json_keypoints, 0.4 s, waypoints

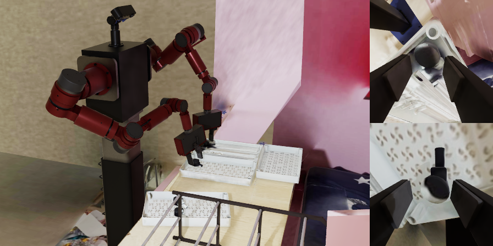R 393 -23 36, 17 17 -97, -43 -88 -23, 51. L 381 203 45, 0 0 -100, 61 79 0, 42. Camera 938 -1681 851, -32 88 -34, 94 34 0
{"right": {"points": [373.1, -43.3, 152.5, 408.7, 7.9, 44.0, 378.3, -54.4, 28.0]}, "left": {"points": [380.1, 202.4, 164.5, 399.7, 227.5, 44.7, 361.3, 178.2, 44.4]}}

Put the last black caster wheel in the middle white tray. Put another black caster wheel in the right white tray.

{"right": {"points": [373.4, -43.2, 144.3, 409.1, 8.3, 35.8, 378.4, -54.8, 19.6]}, "left": {"points": [379.4, 202.4, 155.6, 398.6, 227.1, 35.8, 360.8, 178.7, 35.5]}}
